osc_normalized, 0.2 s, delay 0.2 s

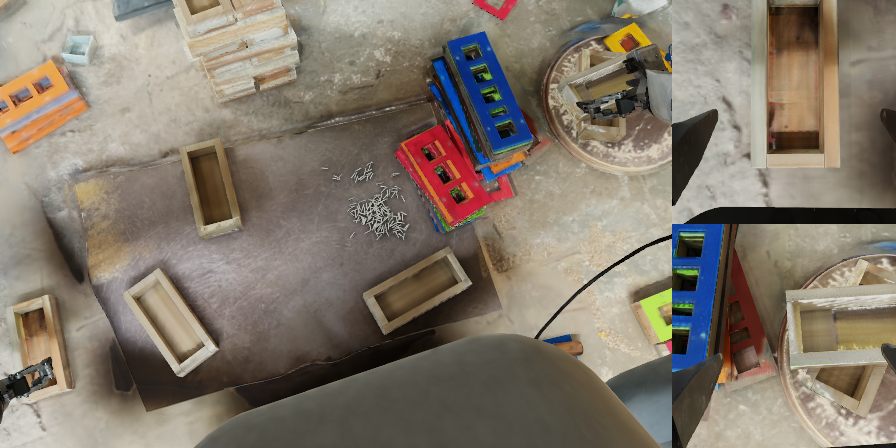R 474 -601 204, 55 6 -83, 11 -99 0, 101. L 336 502 102, 45 0 -89, 0 -100 0, 100. Camera 104 11 1201, 27 -9 -96, -30 -95 0

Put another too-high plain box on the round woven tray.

done
